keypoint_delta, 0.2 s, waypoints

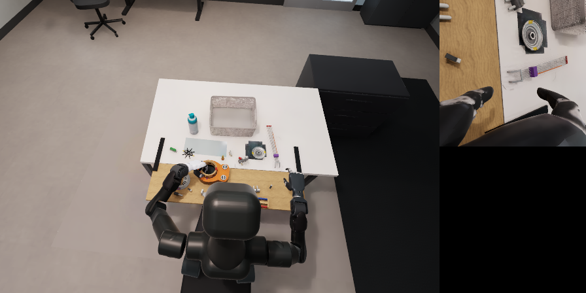R 394 1110 485, -27 72 64, 12 -63 76, 48, tips -17 87 169, -16 156 178, -33 104 137, -39 104 115, -53 104 115. L -69 1194 523, 55 70 -46, 58 8 81, 10, tips 42 113 146, 40 154 144, 50 116 106, 63 116 91, 86 113 82. Camera 1286, 2 86 52, 100 -2 0

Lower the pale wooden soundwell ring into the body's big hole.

R500500500500503497501497504t500500500i500500500 L498501502496497491507499506t500500500
